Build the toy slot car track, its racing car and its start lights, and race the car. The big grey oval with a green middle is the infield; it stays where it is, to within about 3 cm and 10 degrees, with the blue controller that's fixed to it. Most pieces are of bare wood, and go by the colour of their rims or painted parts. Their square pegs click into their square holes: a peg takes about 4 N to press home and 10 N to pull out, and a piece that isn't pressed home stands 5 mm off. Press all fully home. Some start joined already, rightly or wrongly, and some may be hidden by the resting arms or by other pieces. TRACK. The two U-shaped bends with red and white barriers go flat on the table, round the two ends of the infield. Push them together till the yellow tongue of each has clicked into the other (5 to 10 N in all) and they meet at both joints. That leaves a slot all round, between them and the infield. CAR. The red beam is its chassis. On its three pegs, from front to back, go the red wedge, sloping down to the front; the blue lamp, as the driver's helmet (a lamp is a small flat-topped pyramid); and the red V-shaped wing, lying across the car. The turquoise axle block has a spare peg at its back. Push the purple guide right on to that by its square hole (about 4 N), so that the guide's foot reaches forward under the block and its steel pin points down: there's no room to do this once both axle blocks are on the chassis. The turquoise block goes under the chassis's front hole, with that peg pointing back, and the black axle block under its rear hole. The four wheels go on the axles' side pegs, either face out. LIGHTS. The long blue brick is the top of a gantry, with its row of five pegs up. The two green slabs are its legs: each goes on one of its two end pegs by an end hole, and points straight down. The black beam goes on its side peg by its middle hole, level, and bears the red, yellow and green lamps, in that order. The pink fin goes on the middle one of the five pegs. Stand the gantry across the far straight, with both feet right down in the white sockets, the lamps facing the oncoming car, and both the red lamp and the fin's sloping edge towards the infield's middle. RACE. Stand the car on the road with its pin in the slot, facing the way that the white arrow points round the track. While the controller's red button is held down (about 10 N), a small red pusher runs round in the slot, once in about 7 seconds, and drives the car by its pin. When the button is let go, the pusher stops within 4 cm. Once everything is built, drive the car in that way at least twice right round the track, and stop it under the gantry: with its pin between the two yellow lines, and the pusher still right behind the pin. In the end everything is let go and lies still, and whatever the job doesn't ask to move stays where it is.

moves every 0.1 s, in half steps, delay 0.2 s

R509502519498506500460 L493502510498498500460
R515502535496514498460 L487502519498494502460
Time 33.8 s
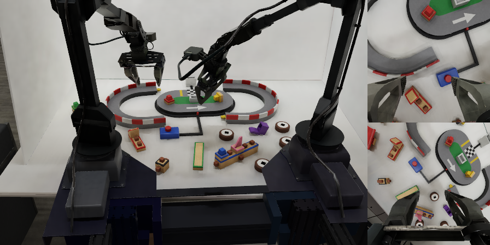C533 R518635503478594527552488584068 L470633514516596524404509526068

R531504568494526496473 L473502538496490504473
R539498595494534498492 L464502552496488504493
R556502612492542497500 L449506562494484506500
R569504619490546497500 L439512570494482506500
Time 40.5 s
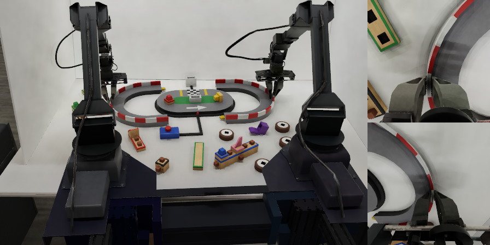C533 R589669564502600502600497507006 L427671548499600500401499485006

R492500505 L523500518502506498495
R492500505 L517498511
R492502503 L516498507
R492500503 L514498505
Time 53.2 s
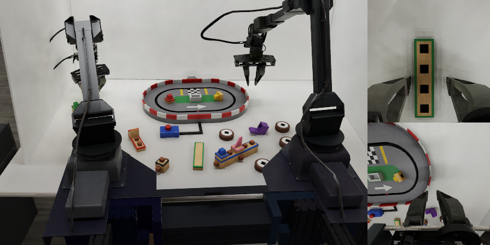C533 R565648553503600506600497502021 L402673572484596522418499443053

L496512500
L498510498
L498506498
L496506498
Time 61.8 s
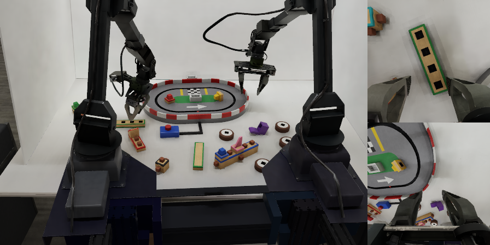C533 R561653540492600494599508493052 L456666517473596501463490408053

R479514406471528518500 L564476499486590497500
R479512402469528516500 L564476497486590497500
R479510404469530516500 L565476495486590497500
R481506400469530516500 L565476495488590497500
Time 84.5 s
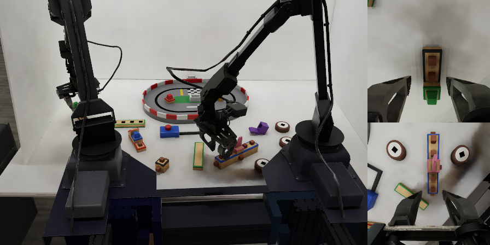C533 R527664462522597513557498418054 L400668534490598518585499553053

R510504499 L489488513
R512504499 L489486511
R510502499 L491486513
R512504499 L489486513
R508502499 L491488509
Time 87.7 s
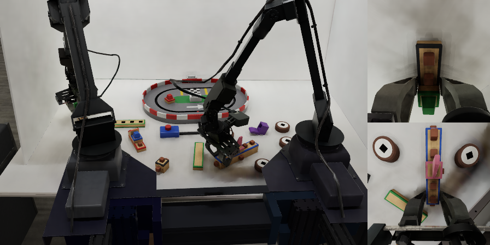C533 R530672463523596513557497418031 L396675538488597521584499554031

R498500500500500500469 L500502498500500500470
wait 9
R500482500 L500482498
R502464500 L500462500
R493448508496516504490 L522436506504488494490
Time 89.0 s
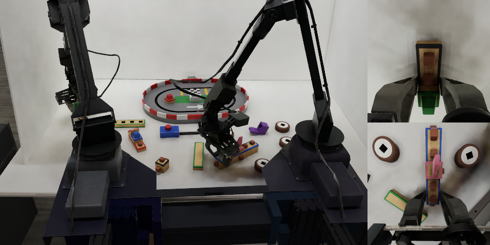C533 R530672463524596513557497418031 L396675538488597521584499554031

R485444515489532507490 L541414515509476491490
R470454530481556515490 L579400522515454483490
R457462537474572520490 L607398524518442477490
R442464548470578526490 L625400521520436473490
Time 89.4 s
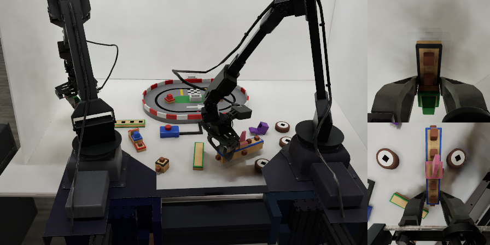C533 R530665464525597502541491409031 L400664538490597522574492567031

R432462555468580532490 L631404516518434469490
R423456567467578538490 L634406504516432467490
R418454576467576540490 L635410496515432465490
R417444592469574546490 L636414484513430461490
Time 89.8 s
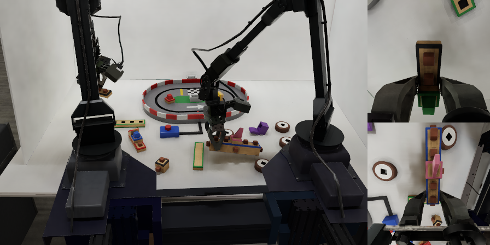C533 R523660471508597477502477403031 L419650541495596529540476588031

R416432604472570550490 L636418476511430459490
R425422615476564552490 L637424466507430456490
R435416622480560553490 L635426458505432454490
R447410624486554551490 L632430448502432452490
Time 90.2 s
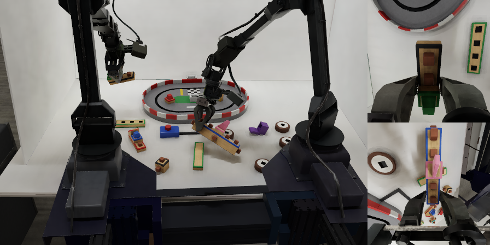C533 R510652486471588463470454416031 L441637537503594535489465593031

R457404627490550551490 L629430441500430450490
R469400624494544550490 L626436429494430449490
R479396623496542548490 L624442421490432449490
R488398607501536544490 L619448414484434449490
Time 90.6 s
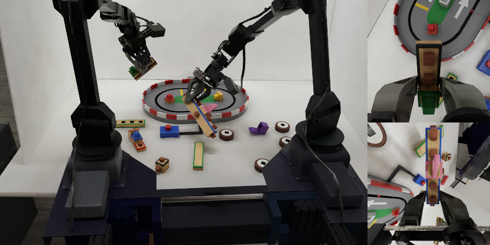C533 R502638506436570469462436433031 L464626528513591539439476575031

R493404596503532540490 L613454408482434447490
R493410570506524531490 L599464411479440452490
R492414552506518525490 L586472418479448456490
R488424523507510517490 L569488437480460466490
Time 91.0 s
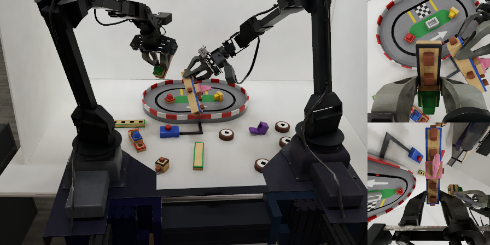C533 R501625522417553483465426443031 L484617513525589539409508540031

R483430507507506511490 L559500454482470473490
R488444503508504507490 L541514483491484485490
R488458501506502506490 L528520502496496494490
R490466503506502504490 L518518507
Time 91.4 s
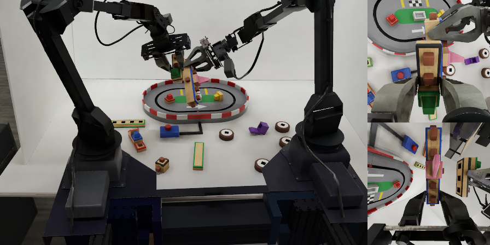C533 R501618525413547488467424444031 L496615503534587536406531512031

R490468503506502504490 L512510503
R492470503506502504490 L508504501
R492468503506502504490 L508502501
R494476504 L508502501
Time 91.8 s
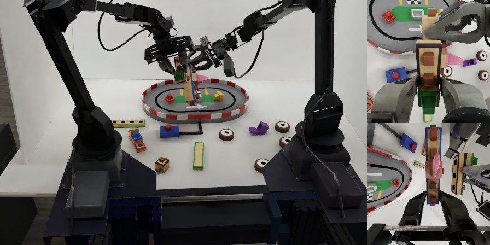C533 R500617525413547488467424444031 L497617503534587536406532511031

R496482504 L508502499
R498490504 L508500501
R498494504 L506498500
R498496504 L504498500
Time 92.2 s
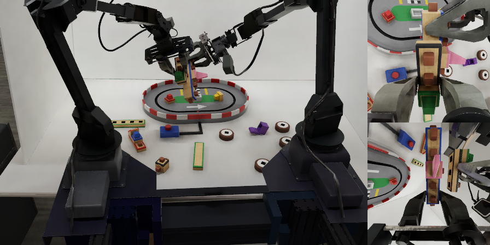C533 R499614525412546490467425443031 L498617503534587535406532511031

R498496502 L502496502
hold
hold
hold
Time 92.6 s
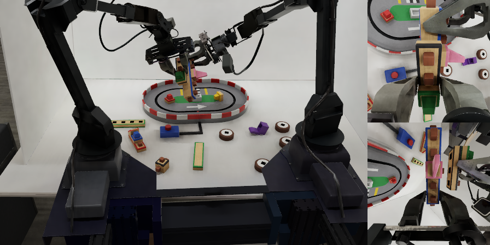C533 R499613526412546490468425442031 L498617503534587535406532512031

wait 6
L504504504502502498490
L507508509504506496490
L505514510
L503518510
L499520508
L497518508
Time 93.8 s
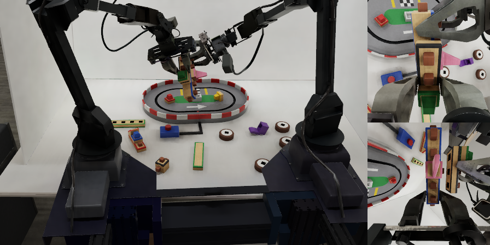C533 R499613526412546490468425442031 L500618505537586536407534516031

L496512504
L494508502
L492506501
L492506501
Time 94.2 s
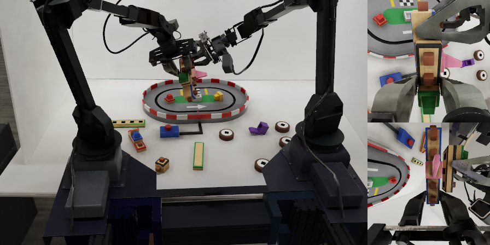C533 R499613526412546490468425442031 L501619506537586536407534516031

L492506501
L494506502
L494506502
L494506500
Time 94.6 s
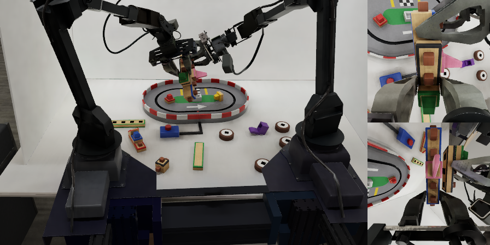C533 R499613526412546490467425442031 L501619506537585536407534516031

L494504500
L496504500
hold
hold
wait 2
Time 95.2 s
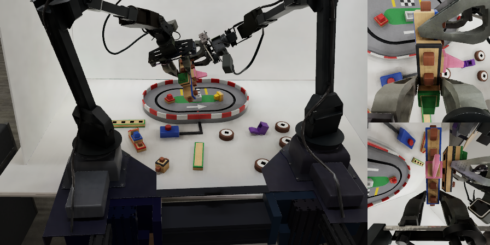C533 R499613526412546490467425442031 L500620506537586536407534515031

hold
L504498498
hold
R502502502
hold
hold
R502504502
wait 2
L504502502
L506508506
L507510511
L507512513
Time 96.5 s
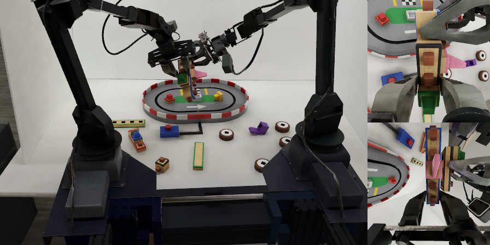C533 R499613526412546490468425442031 L500621506536586536407533515031

L507510517502502498490
R498498498 L507512517
R494498496 L507512517502502500490
R494498496 L509510517504502500490
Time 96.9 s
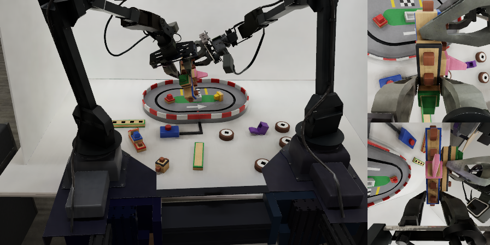C533 R500614527412547491467426442031 L501622508537585536407534515031

R492496493 L507512515
R491496489 L509512517504502498490
R487496485 L507510515
R485494485 L503506510
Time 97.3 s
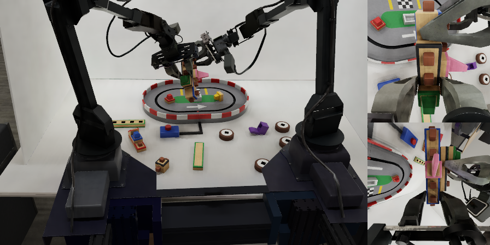C533 R501614528412547492466426442031 L503624510538585537407534517031

R481492481498494502490 L499506508
R480494478498494504490 L502504506
R480494478498494502490 L500506506
R482494479496494504490 L500504506
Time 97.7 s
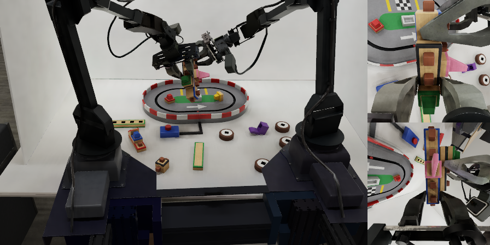C533 R502615529412547493465426442031 L503624510539584538408534518031

R480492478498494504490 L500504506
R481492481498494502490 L500504506
R480494478496494502490 L500504506
R481492481498494504490 L500506506
R491496489498496502490 L500502504
R500498500500500500490 L502500500
L502500500500500500525
L502502500500500500525
L500500500500500500521
hold
R504502502
R504502502
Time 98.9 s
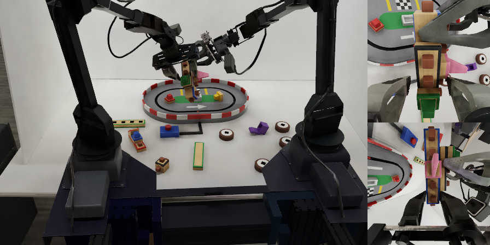C533 R501614528412546492466426442031 L503624510538584537408534518054

R504502502
L492482495
L485464487
L475444482
L469436480
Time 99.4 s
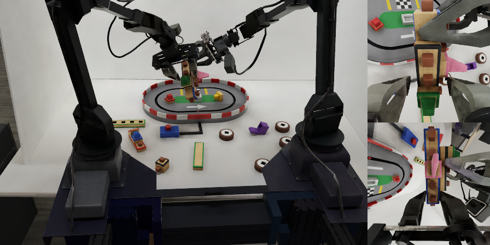C533 R501614528412547492466426442031 L503623509538585537408534518055

L468432494508498499500
L469434508512496499500
L477444563530492502500
L484452609546490503500
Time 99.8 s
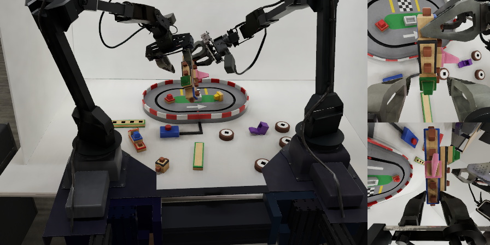C533 R501614528412547492466426442031 L498614506539584538408534519055

R524498500507498492490 L486460641556488504500
R546496503515496487490 L487464655560488504500
R580494502526492476490 L491494656557496512500
R601498495532488468490 L495518652553506522500
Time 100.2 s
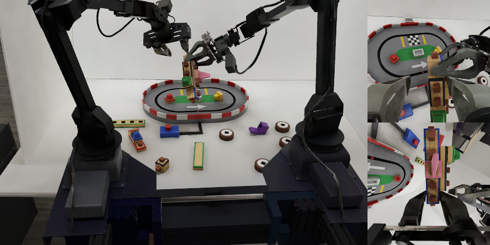C533 R503614528413549493464428440031 L496607524534572561406527521055

R603500493531488466490 L516546640546520525500
R593504491526490468490 L535562629540532525500
R571504491520492475490 L547568598533536516500
R539508491509494487490 L540552559520530507500
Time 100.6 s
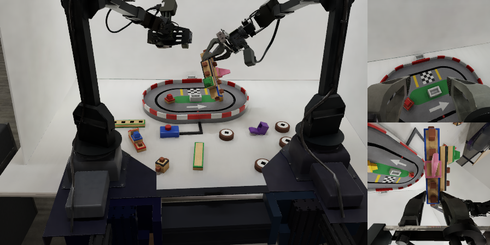C533 R519613529423564499457447427031 L496612550530555578405508531055

R529510490505494490490 L551562548518536507500
R517510491503496492490 L563586539514546507500
R511510493502496494490 L576606528510554505500
R505510492 L578612506504558500500
